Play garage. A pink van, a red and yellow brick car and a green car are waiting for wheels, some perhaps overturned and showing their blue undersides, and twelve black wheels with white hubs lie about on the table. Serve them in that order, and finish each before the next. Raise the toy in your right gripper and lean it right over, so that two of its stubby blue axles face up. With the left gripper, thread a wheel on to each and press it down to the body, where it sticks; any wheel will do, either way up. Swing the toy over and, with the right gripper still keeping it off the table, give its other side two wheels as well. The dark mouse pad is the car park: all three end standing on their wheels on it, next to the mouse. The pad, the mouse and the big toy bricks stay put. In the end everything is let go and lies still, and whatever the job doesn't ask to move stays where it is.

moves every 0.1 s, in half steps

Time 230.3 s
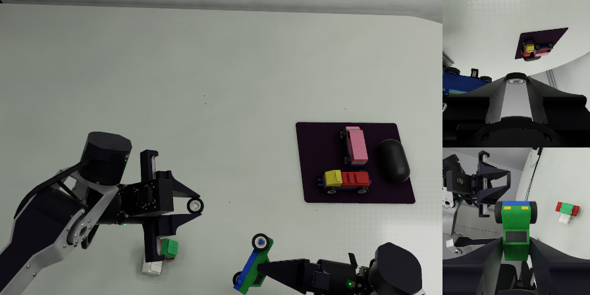C563 R514669283402510519514597522031 L490664304574564521492478597027

L509482443504512498490
L508484431504514498490
L510480417506518498490
L507484442506512498490
L517490445504512498490
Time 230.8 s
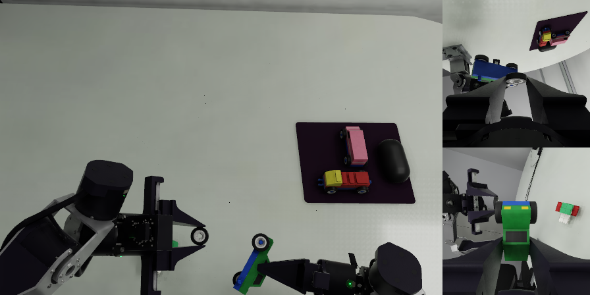C563 R514669283402510519514597522031 L492661290577562515501475597027

L527496438504512498490
L534498430504514498490
L523496447504512498490
L526502463504508498490
L529508474
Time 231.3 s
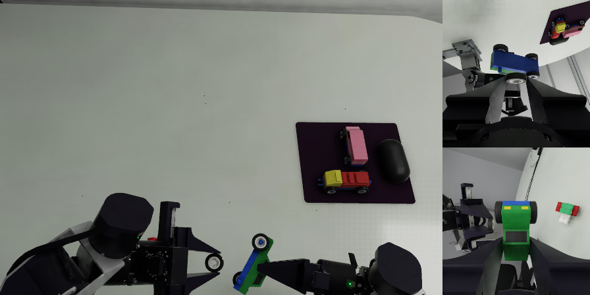C563 R514669283402510519514597522031 L498661280578561513505473596027

L531512472
L527512477
L521510481
L517510485
L515510487
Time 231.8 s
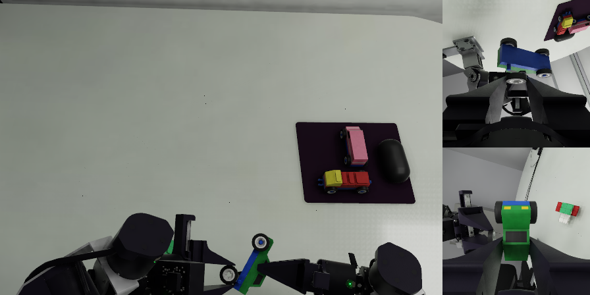C563 R514669283402510519514597522031 L503662276579560512506473596027

L515510489
L515510489
L513508489
L510506491
L504504496
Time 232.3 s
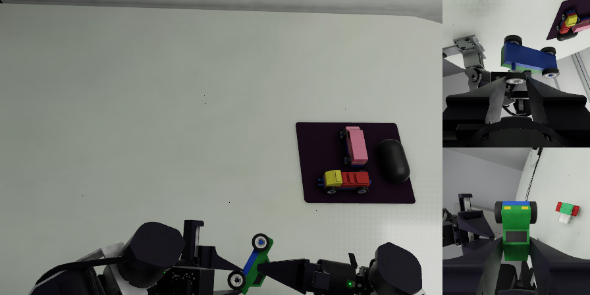C563 R514669283402510519514597522031 L505663275579560512506473596027

L502504498
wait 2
L502506496
L504510494
L504516498
L502522504
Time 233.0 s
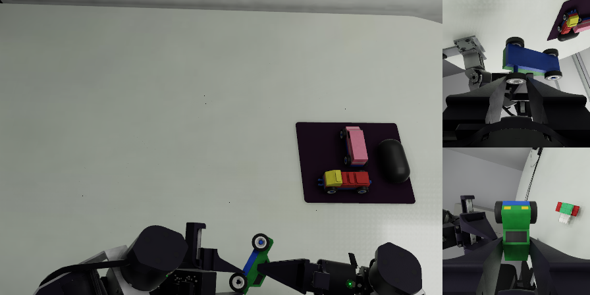C563 R514669283402510519514597522031 L506665274579560512506473596027

L498526506
L494528506
L492526506
L492522504
L492516502
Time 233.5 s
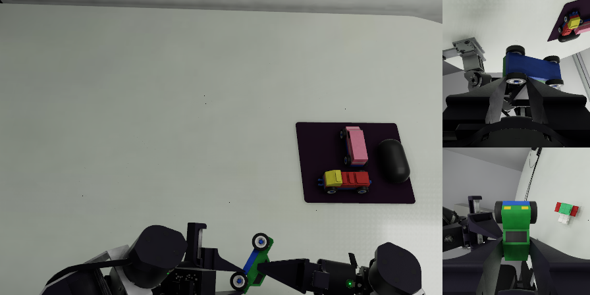C563 R514669283402510519514597521031 L506668275580559511506473596027

L492514502
L496502498
L500492496
L500494496
hold
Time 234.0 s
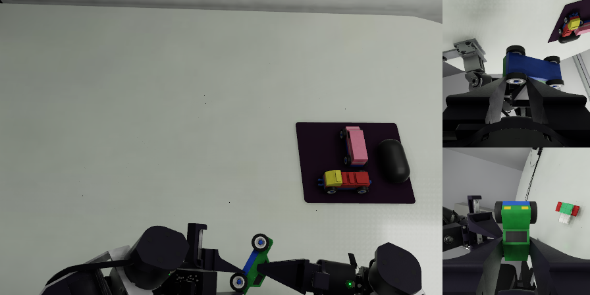C563 R514669283402510519514597522031 L506668275579560512507473596027

hold
hold
hold
hold
L498508502
L496512502
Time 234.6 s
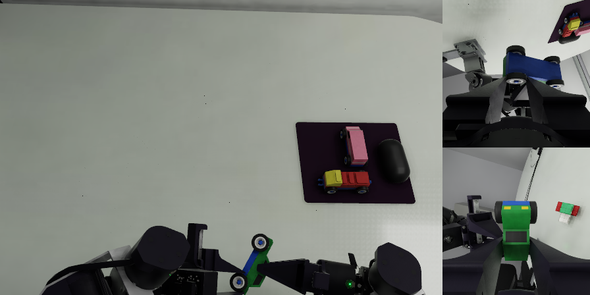C563 R514669283402510519514597522031 L506668275579561512507473596027

L498508502498500500514
L498506502498500498514
L498506502500500500510
hold
L502496500
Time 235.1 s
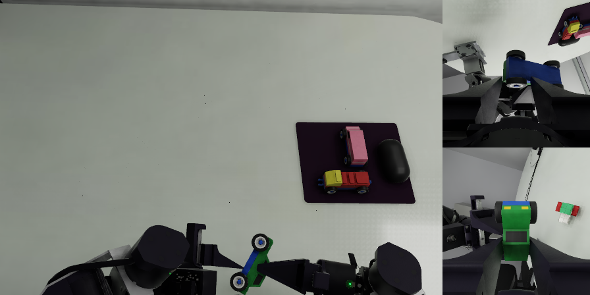C563 R514669283402510519514597522031 L506669275578561512506474596039

L502496500
L502496500
L477484511500502500500
L451474523500502502500
L451470527502500500500
R499498516490506499490 L450468537504498496500
R498498534478510499490 L442480539
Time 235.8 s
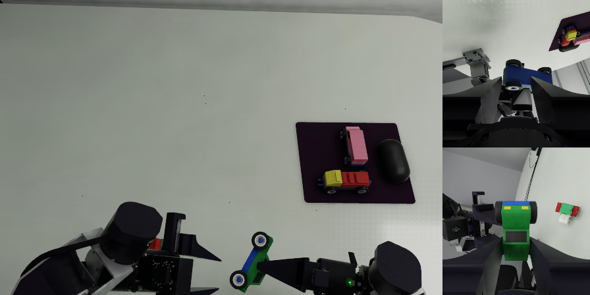C563 R514668284403511520514597518031 L495668279576565508511476596039

R498498538476512499490 L438484543502494498500
R500500540474514499490 L436480541504492494500
R502500540472514499490 L432474538503494490500
R502500540476514499490 L434474536503492490500
R502502546472516497490 L459480528502490494500
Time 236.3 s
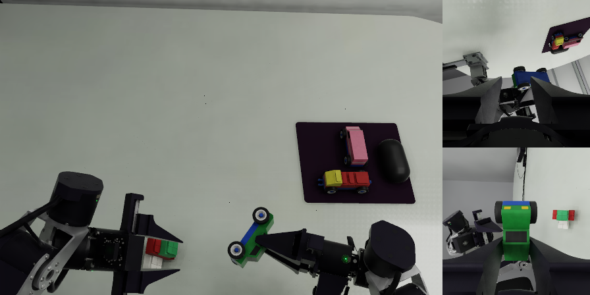C563 R514668294405516528515599495031 L481666285577563509509476597039

R503502552466518500490 L485486517502494496500
R503502558464520500490 L498490506
R505502558464522500490 L500492504
R507504556464522500490 L502494502
R509504556466522502490 L502494502
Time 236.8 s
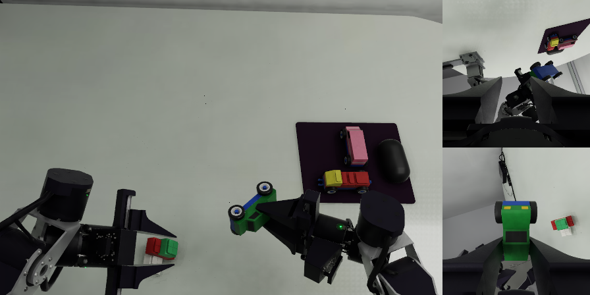C563 R515669307411526538511592463031 L480665286577562510507476597039

R509506556466522502490 L502494502
R511508555466524502490 L502494502
R513508553466524502490 L502494502
R513508553466524502490 L502494502
R515508551466524502490 L502496502
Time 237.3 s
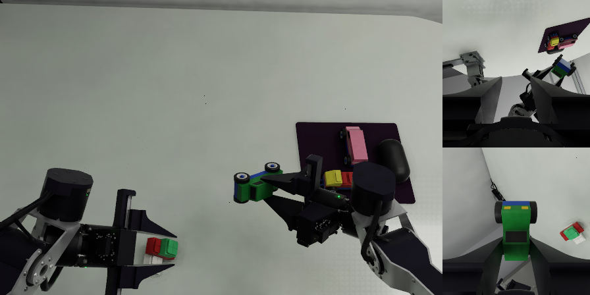C563 R518672320419537546499577437031 L480665286578562510507475597039

R515510551468526502490 L502496502
R517512549468526502490
R519512549468526504490
R521514549468528504490
R521514547470528502490
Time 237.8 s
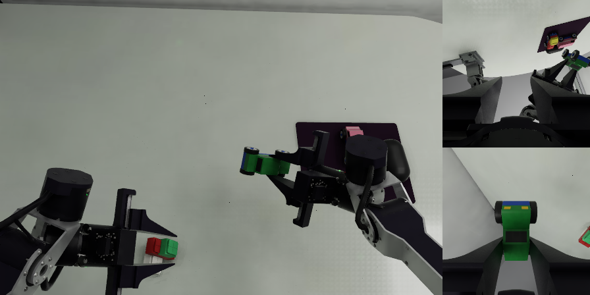C563 R523675331430549552480557420031 L480664287578562510507475597039

R520516543470528502490
R522514543470528504490
R524516543470528504490
R526518543472530503490
R528518541472532501490
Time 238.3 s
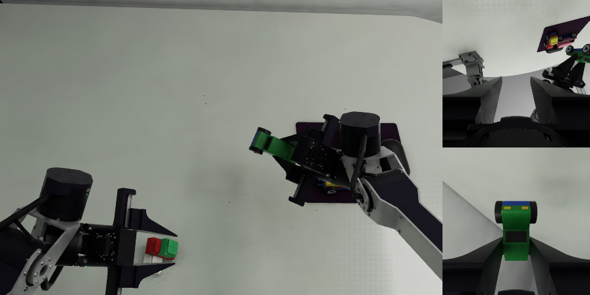C563 R529679341442560555457535417031 L480664287578562510507475597039

R528518537472532501490
R528518537474530501490
R530518534474530503490
R532520532474532503490
R532520532476534501490
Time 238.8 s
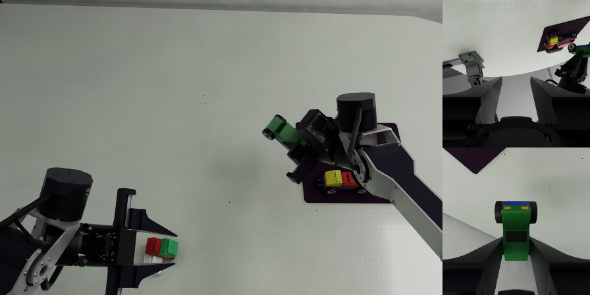C563 R536684349456571554435516426031 L480664287578562510507475597039

R534520530476534499490
R534520528476534501490
R536518528478534501490
R535520524478534499490
R537520522478536499490
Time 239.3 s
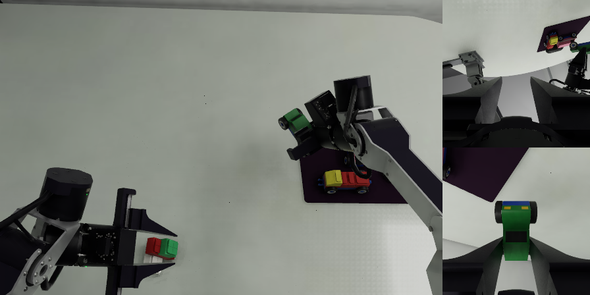C563 R544688355471581551415503447031 L480664287578562510507475597039

R539520522478536499490
R539520520480536499490
R539522518482536499490
R541526516482536497490
R543528514482538497490
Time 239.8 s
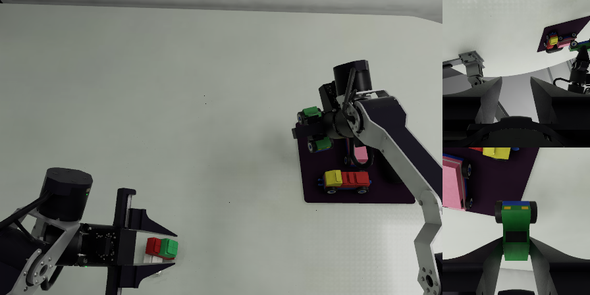C563 R552693358486588545403498474031 L480664287578562510507475597039

R543538514482538497490
R541546512484536495490
R526532505488522497490
R512534497492508498490
R506536498
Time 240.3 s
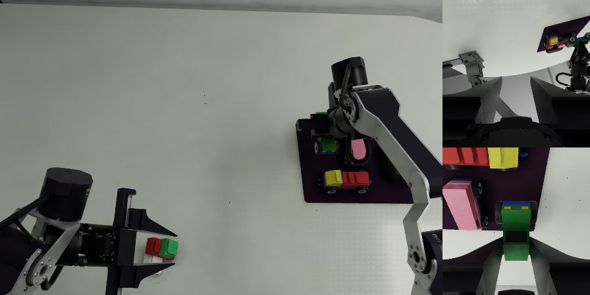C563 R559701361497593538400498497031 L480664287578562510507475597039

R506540498498504498490
R508542492496504498490
R505536490496504498490
R506528492
R504522494
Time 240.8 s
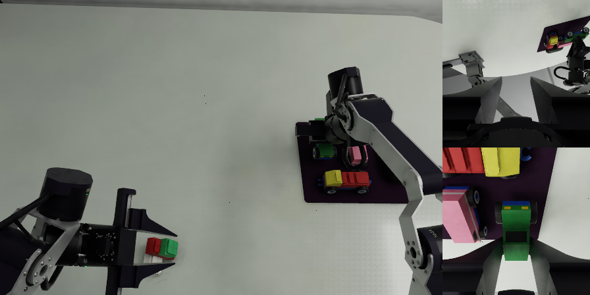C563 R559708361498593537400499499031 L480664287578562510507475597039

R504520496
R504522496
R506524494496502498490
R506518492
R506512494
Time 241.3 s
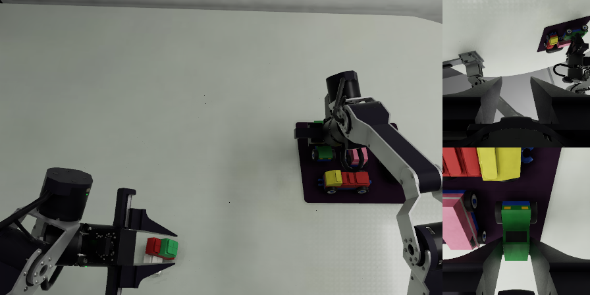C563 R560711361499593537400499499031 L480664287578562510507475597039

R504506496
R504506496
R504506494
R504506494
R504504496
R504504496
R504504494
R504506494
R504506494
R504504494
R504504496
R504504496
R504516494
R504526494
R504530494
R504530492
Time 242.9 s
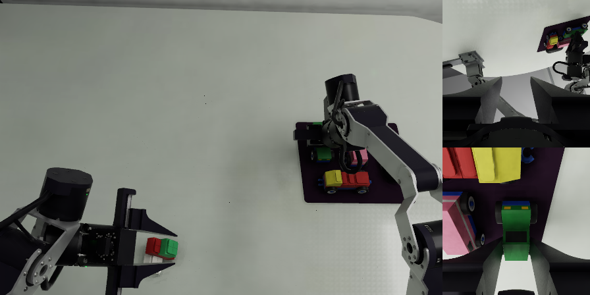C563 R560714361499593537400499499031 L480664287578562510507475597039

R504520492
R504512494
R504508494
R504508494
R504508494496502500520
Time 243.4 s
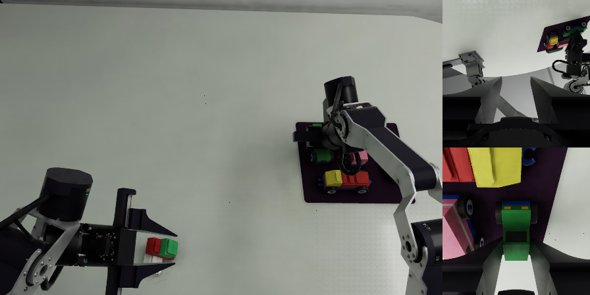C563 R560715361499593537400499499031 L480664287578562510507475597039

R504508492496502500520
R504508492496502500515
R504508492
R504510492
R504510492
R504508492
R504464492
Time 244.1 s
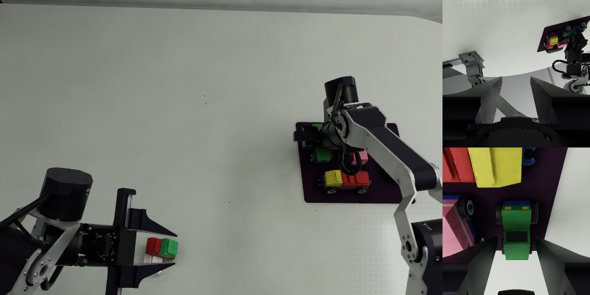C563 R560714361499593537400499500050 L480664287578562510507475597039

R506422492
R525396485504496506500
R543394476509492510500
R563418451509492512500
R567440432509490514500
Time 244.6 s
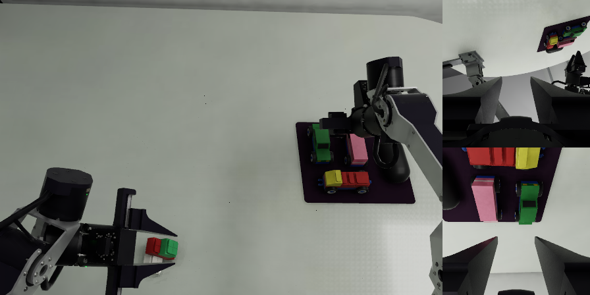C563 R568691356490590543400492494050 L480664287578562510507475597039

R556462427509490512500
R548472431509492510500
R537478438509490510500
R533480434512490507500
R534482430514492507500
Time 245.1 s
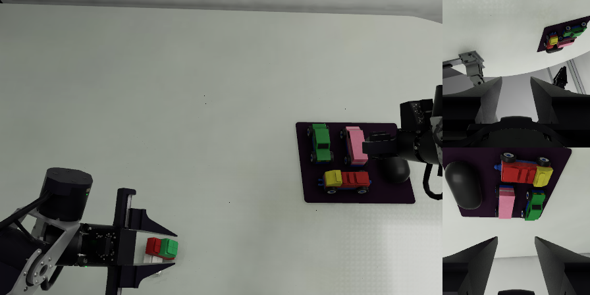C563 R580682343479582553402486483050 L480664287578562510507475597039

R528484428514492507500
R526488427516490505500
R520490423520490503500
R516494429516492503500
R508498433516492501500
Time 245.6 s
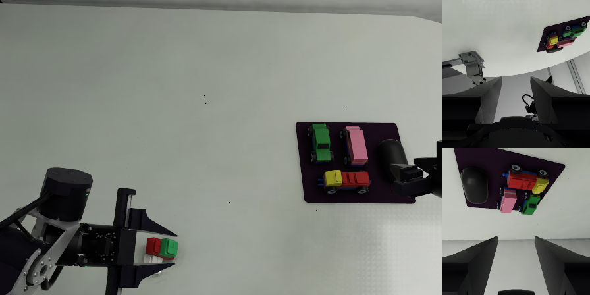C563 R586676328472571565405488472050 L480664287578562510507475597039

R505502440516492499500
R503506442516494499500
R502508458510496499500
R498510466506496500500
R496510470508496500500
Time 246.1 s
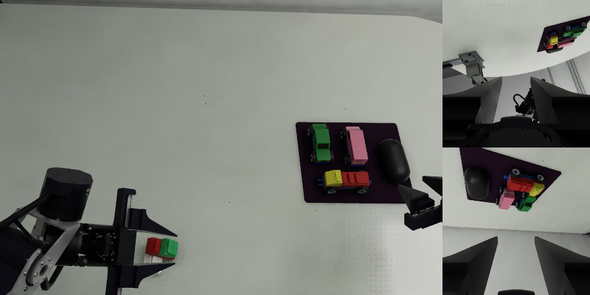C563 R587675319470562572406495466050 L480664287578562510507475597039

R497510472508498500500
R497510474506498500500
R495510478504498500500
R497510478504498500500
R497510480504496500500
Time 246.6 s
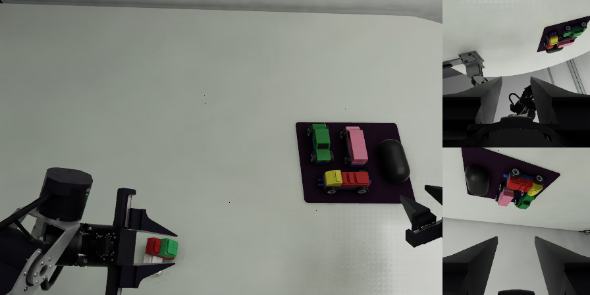C563 R587675314470557576407499464050 L480664287578562510507475597039

R497510480504498500500
R497510486
R496510492
R498508496
R498508496
